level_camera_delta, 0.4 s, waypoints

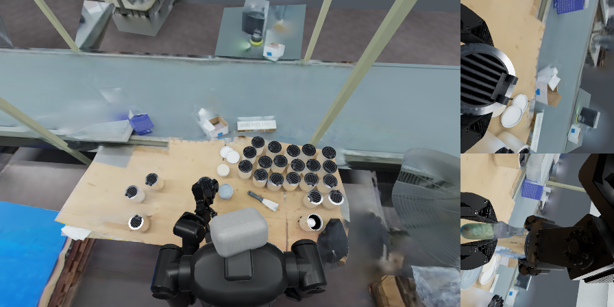R -143 1203 244, -28 2 96, 93 -26 27, 24. L -155 1183 401, -3 52 86, 98 -14 12, 80. Camera 1345, -2 90 43, 100 2 0

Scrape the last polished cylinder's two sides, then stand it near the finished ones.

R503498505500500500476 L500500500500500500458
